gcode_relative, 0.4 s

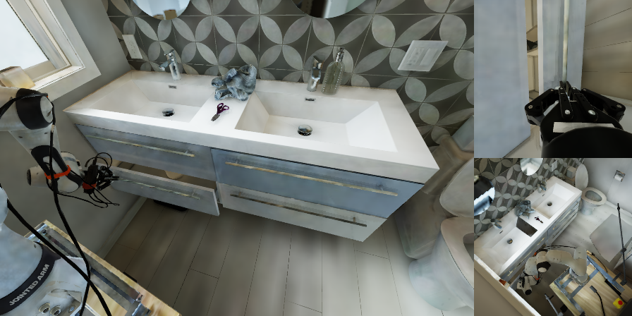R 394 452 -353, 68 -13 -72, -73 -14 -67, 11. Camera 122 -491 451, 61 35 -71, 45 -89 -5

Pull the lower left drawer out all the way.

G91 G1 X-52.5 Y-9.1 Z0.1 A-0.3 B1.6 C0.1 S0.0
